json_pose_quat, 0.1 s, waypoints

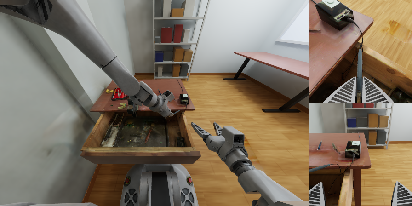R 346 -261 79, 93 -1 -36, -1 -100 0, 119. L 458 -96 41, 34 -52 -79, -83 -55 1, 8. Base. Camera 54 24 513, 74 0 -67, 0 -100 -1
{"right": {"position": [0.346, -0.261, 0.079], "rotation": [0.004, 0.825, -0.004, 0.565], "gripper": 0.119}, "left": {"position": [0.458, -0.096, 0.041], "rotation": [0.157, 0.834, -0.445, 0.286], "gripper": 0.008}, "base": [0.000, 0.000, 0.000]}

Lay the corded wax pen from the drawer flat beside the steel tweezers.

{"left": {"position": [0.500, -0.090, 0.063], "rotation": [0.193, 0.767, -0.550, 0.268], "gripper": 0.000}, "base": [-0.001, 0.000, 0.001]}
